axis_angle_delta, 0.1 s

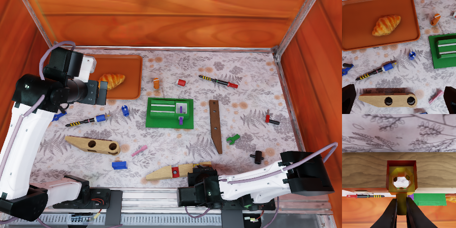R 109 -121 55, 70 8 -71, -12 99 -1, 11. L 274 239 332, 58 -9 -81, -16 -99 -1, 90. Camera -146 5 957, 48 -2 -88, 0 -100 3

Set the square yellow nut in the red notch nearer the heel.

right position: 0.0 0.0 -0.6; rotation: 0.80 -0.30 -0.51 1.0; gripper: 0.0
left position: 0.0 0.0 0.0; rotation: 1.00 0.02 0.00 0.1
